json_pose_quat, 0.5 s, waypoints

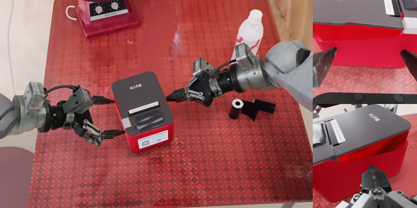R 631 -32 108, 5 87 -50, 100 -6 1, 0. L 592 86 100, 25 -83 -50, -96 -29 1, 88. Camera 113 20 914, 53 -3 -85, -5 -100 0
{"right": {"position": [0.631, -0.032, 0.108], "rotation": [0.342, -0.628, -0.595, -0.367], "gripper": 0.000}, "left": {"position": [0.592, 0.086, 0.100], "rotation": [0.299, 0.698, -0.515, 0.398], "gripper": 0.088}}

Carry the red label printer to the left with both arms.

{"right": {"position": [0.625, 0.030, 0.112], "rotation": [0.355, -0.618, -0.599, -0.364]}, "left": {"position": [0.593, 0.116, 0.115], "rotation": [0.311, 0.685, -0.519, 0.406]}}
